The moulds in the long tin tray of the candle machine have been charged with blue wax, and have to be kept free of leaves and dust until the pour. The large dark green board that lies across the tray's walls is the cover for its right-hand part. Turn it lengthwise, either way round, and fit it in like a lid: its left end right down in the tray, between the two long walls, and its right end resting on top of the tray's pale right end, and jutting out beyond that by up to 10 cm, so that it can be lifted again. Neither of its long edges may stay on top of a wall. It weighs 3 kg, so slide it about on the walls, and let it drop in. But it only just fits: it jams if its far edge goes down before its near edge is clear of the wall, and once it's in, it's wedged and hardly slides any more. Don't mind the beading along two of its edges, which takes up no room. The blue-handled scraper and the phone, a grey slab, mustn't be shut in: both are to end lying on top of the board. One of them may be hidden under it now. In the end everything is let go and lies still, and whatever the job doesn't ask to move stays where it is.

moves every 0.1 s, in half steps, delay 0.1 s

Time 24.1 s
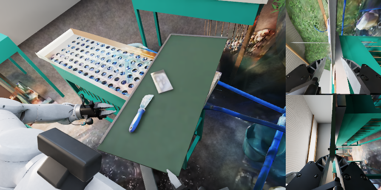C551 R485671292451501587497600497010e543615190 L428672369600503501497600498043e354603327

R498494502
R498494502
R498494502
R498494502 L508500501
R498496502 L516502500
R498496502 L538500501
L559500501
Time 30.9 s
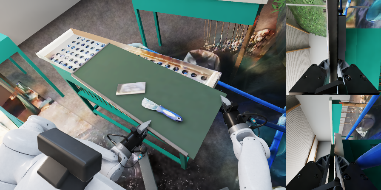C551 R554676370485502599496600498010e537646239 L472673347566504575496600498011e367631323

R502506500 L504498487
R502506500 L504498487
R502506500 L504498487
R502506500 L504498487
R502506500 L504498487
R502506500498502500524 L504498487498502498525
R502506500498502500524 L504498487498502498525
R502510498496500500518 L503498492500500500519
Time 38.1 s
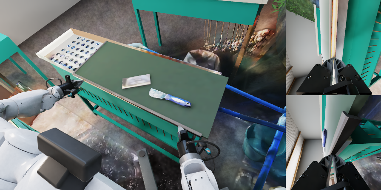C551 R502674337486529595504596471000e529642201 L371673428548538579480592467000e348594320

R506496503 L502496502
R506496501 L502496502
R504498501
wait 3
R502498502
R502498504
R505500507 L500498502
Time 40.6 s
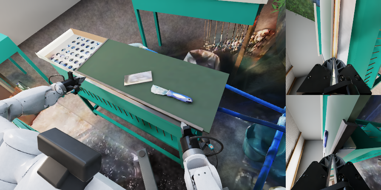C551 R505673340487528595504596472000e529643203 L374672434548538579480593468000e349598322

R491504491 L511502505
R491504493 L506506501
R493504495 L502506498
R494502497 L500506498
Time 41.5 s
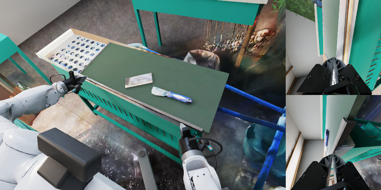C551 R504673339487529595504596472000e529642203 L375672435548538579481593468000e349598322

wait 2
R497494494 L497496494
R493490491 L493490489
R490474481 L486474482
R489462473 L483462474
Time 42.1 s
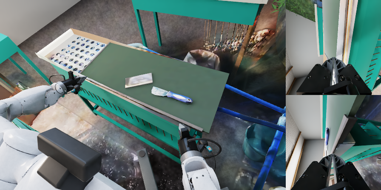C551 R502671337487529595504596471000e530640201 L375670433549538579481593467000e348594321

R486444465 L480444466
R485436462 L479434460
R488436465500498500540 L482436466500500502540
R490446471500498500540 L486444471500500502540
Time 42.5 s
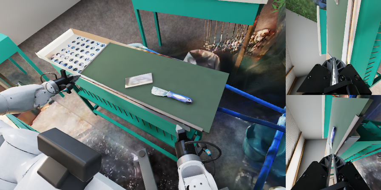C551 R499659331486529595504596472011e532635196 L371658426548538579481593468010e347581317

R496462480500500500540 L494462481500500500540
R499476488500500500540 L497474488500500500540
R501490494500500500538 L499488494500502500539
R502496498500502500523 L500494498500500500524
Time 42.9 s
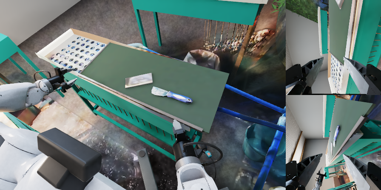C551 R498653328486529595504596472074e534631193 L370653423549538579481593467075e347574315

R504498500500502500508 L498498500500500500508
hold
hold
hold
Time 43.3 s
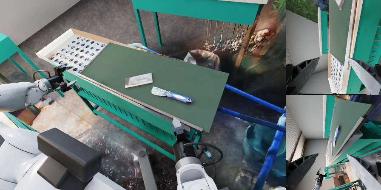C551 R499653328486529595504596471081e534631193 L370653423549538579481593467082e347574315

hold
hold
hold
hold
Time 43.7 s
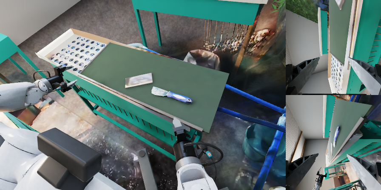C551 R499653328486529595504596471081e534631193 L370653423549538579481593467082e347574315

hold
hold
hold
hold
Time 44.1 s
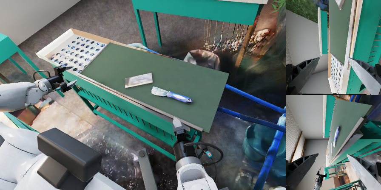C551 R499653328486529595504596471081e534631193 L370653423549538579481593467082e347574315

hold
hold
hold
hold
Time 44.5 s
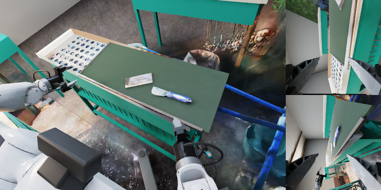C551 R499653328486529595504596471081e534631193 L370653423549538579481593467082e347574315

done
